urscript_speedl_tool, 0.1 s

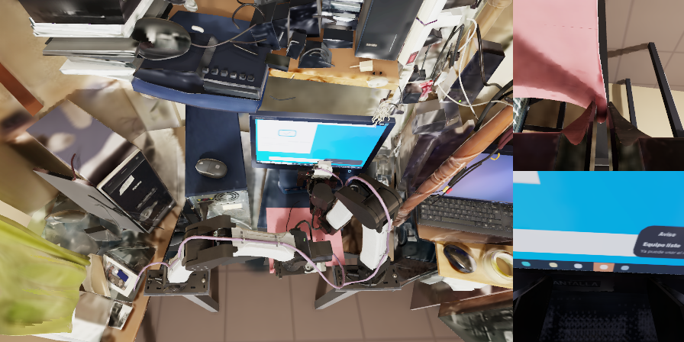R 208 919 549, 8 6 99, 100 -5 -8, 86. L 57 973 199, -2 100 -1, 9 -1 -100, 9. Camera 1002, -1 86 51, 100 1 0

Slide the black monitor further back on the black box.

speedl(in_tool([0.004, 0.005, 0.012, 0.00, 0.00, 0.00]), a=5) # right
rq_move(1) # right
speedl(in_tool([0.000, 0.000, 0.000, 0.00, 0.00, 0.00]), a=5) # left
rq_move(255) # left
